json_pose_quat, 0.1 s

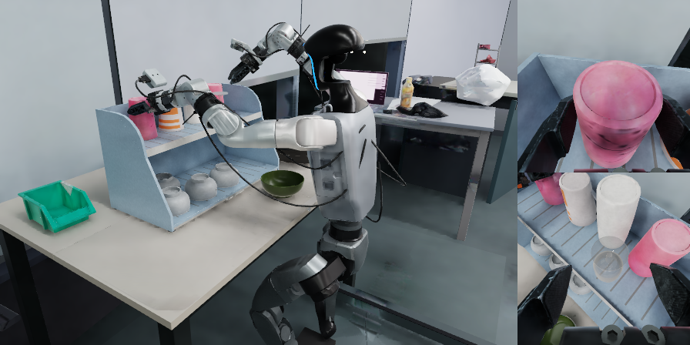R 401 -94 344, 59 49 -65, 64 -77 0, 76. L 516 193 288, 94 12 -31, 12 -99 0, 65. Camera -343 922 528, 49 -78 -37, -85 -53 0
{"right": {"position": [0.401, -0.094, 0.344], "rotation": [0.143, -0.853, -0.308, -0.396], "gripper": 0.076}, "left": {"position": [0.516, 0.193, 0.288], "rotation": [0.036, -0.807, -0.050, -0.587], "gripper": 0.065}}

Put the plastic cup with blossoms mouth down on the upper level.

{"left": {"position": [0.517, 0.191, 0.287], "rotation": [0.038, -0.809, -0.044, -0.585], "gripper": 0.047}}
